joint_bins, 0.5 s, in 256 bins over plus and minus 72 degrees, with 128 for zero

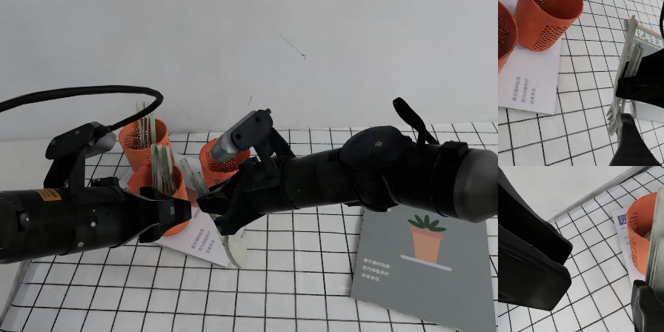R joints 39 98 -65 77 27 -77, 290 89 198, 26 81 -52, 86 -44 -25, 9. L joints -21 59 -45 -34 37 6, 248 128 235, 54 -55 -64, -27 -83 49, 26. Camera 2 24 580, 67 3 -74, 0 -100 -4

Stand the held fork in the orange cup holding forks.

129 128 128 128 127 129 0 140 149 108 118 134 146 70
